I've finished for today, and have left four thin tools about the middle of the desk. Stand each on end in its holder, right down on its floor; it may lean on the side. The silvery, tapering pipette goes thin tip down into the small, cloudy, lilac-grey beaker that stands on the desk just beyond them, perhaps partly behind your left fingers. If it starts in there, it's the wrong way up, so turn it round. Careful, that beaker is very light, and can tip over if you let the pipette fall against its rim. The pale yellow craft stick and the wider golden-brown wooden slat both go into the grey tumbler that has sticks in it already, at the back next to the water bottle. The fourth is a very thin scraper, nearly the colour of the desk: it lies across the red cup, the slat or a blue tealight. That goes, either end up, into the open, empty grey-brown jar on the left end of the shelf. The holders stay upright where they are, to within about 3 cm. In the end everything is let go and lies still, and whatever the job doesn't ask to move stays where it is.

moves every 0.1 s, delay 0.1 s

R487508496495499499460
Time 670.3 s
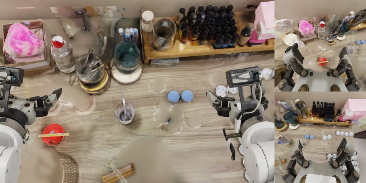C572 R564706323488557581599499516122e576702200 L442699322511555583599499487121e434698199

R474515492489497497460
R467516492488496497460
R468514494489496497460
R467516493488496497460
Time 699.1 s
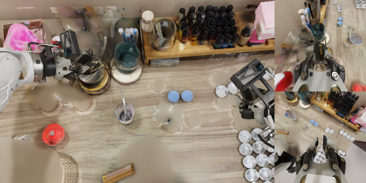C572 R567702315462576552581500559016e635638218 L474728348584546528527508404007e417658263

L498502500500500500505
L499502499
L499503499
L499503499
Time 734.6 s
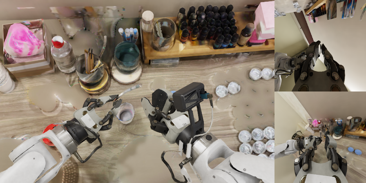C572 R510684309436521574573544551030e624659236 L494707316575513565438479575003e399683214

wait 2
R495502506
R491503512
R490502512501500501500
R491501510
R493501507
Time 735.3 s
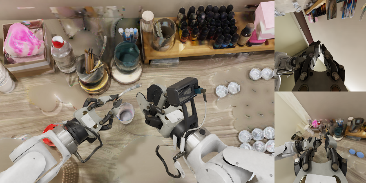C572 R507686313436520574573544551030e621661239 L494707317575513565438479575003e399683214

R494501506
R495500506
R495500506
R495500506
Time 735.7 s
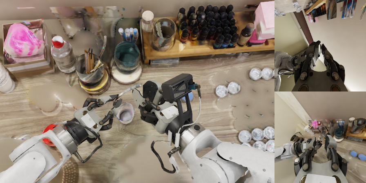C572 R505687315436520574573545552030e619662242 L494707317575513565438479575003e400683214

R496500505500500501500
R497500503
hold
hold
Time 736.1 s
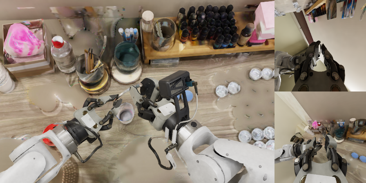C572 R504687317436519574573545552030e618663243 L494707317575513565438479575003e400683214

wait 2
R500499500500500500494
R500499500500500500494
R500499500500500500488
R500500500500500500488
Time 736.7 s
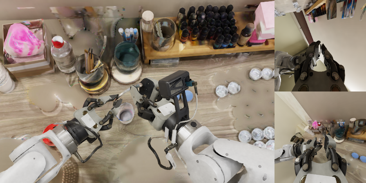C572 R503687317436519574573545552024e618663243 L494707317575513565438479575003e400683214

R500500500500500500488
R500500500500500500491
R500500500500500500493
R500499499500500500495
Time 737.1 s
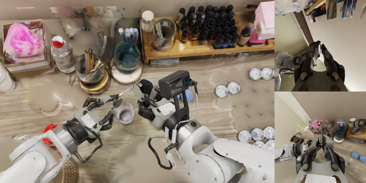C572 R504687317436519574573545551009e618663243 L494707317575513565438479575003e400683214

R500499499500500500495
R500500500500500500495
R500500500500500500504
hold
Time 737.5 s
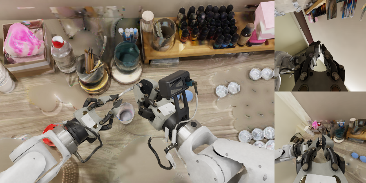C572 R504687317436520574573545551009e618663243 L494707316575513565438479575003e400683214

hold
hold
L500501500500499500522
L500501500500499500522
L500500499500500500515
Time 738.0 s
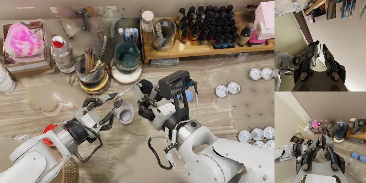C572 R504687317436520574573545551009e618663243 L494707317574512566437479575016e400683213

hold
hold
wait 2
L492502494
L486504491
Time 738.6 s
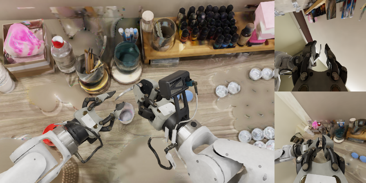C572 R504687317436520574573545551009e618663243 L494707316574512566437479575024e399683213

L485506491
L488504492
L491504493
L493503495
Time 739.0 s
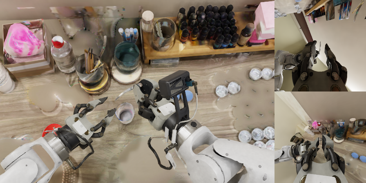C572 R504687317436520574573545551009e618663243 L488709313574512566437479575024e396680210

L493502496
L493501496
L494502496
L494502496
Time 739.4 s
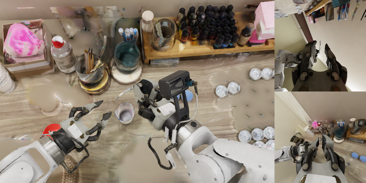C572 R504687317436520574573545551009e618663243 L486710311574512566437479575024e394679208

L496501498
hold
hold
hold
